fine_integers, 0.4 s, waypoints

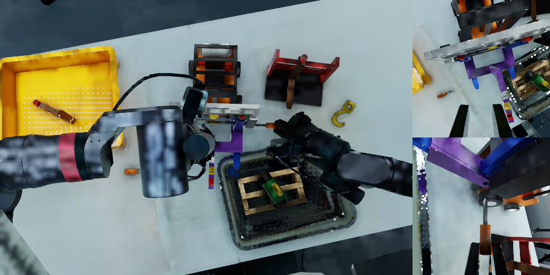R 348 -211 90, 66 48 -58, 71 -16 68, 13. L 320 32 286, 23 -15 -96, -47 -88 3, 27. Camera 172 24 992, 20 -4 -98, -19 -98 0
34811,-21120,8978,18351,19148,13483,1337,32014,3215,28624,29299,-7342,3936,2715

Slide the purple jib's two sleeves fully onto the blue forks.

34793,-21114,8959,18365,19136,13488,0,32097,3829,29222,29251,-7362,4040,2746
